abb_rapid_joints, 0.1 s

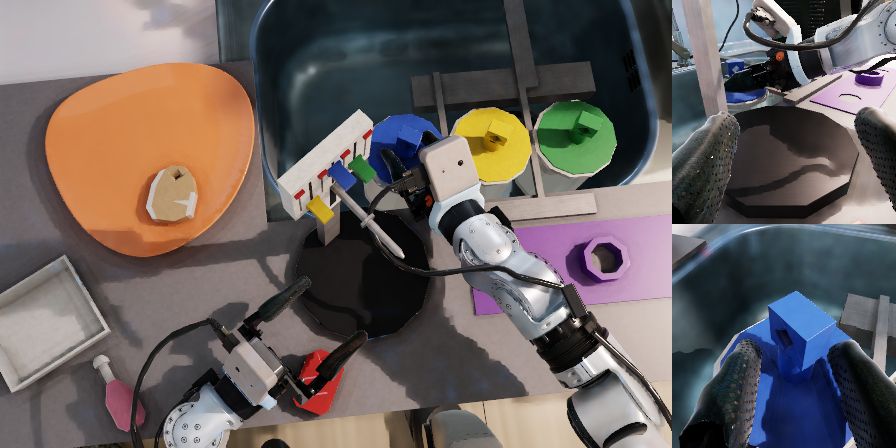R joints -32 -25 20 9 38 27 -13, 420 -117 36, 91 18 -38, 20 -98 -1, 40. L joints -4 24 -12 -4 -25 -5 -49, 262 26 77, 44 -90 4, -90 -44 0, 69. Camera 163 45 803, 25 -7 -97, -28 -96 0
T_ROB_R: MoveAbsJ [-31.7,-25.4,19.7,9.2,37.7,27.2,-12.7], vmax, fine, tool0;
T_ROB_R: g_MoveTo 39.5;
T_ROB_L: MoveAbsJ [-4.3,24.3,-12.1,-3.9,-25.0,-5.4,-48.7], vmax, fine, tool0;
T_ROB_L: g_MoveTo 68.6;

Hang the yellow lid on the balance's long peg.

T_ROB_R: MoveAbsJ [-31.8,-25.5,19.6,9.2,37.9,27.4,-12.7], vmax, fine, tool0;
T_ROB_R: g_MoveTo 41.3;
T_ROB_L: g_MoveTo 69.6;
